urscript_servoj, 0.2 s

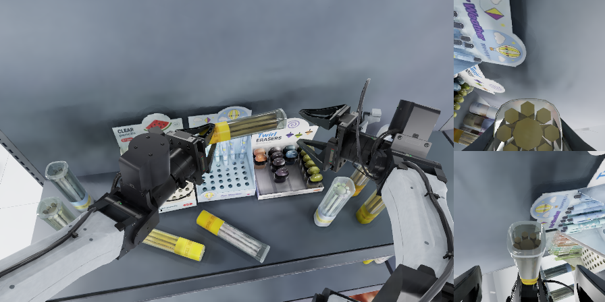R joints -32 71 49 -17 -68 63, 330 -254 253, 74 63 -24, -28 -2 -96, 68. L joints -39 84 47 25 2 -101, 354 -64 239, 74 -64 -20, 29 2 96, 34. Camera -25 -35 708, 58 -10 -81, -17 -99 0
servoj([-0.5574, 1.2426, 0.8592, -0.2930, -1.1815, 1.0953]) # right
rq_move(78) # right
servoj([-0.6798, 1.4671, 0.8199, 0.4396, 0.0370, -1.7715]) # left
rq_move(166) # left

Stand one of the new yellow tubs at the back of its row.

servoj([-0.5480, 1.2490, 0.8605, -0.2755, -1.1736, 1.1019]) # right
rq_move(77) # right
rq_move(255) # left
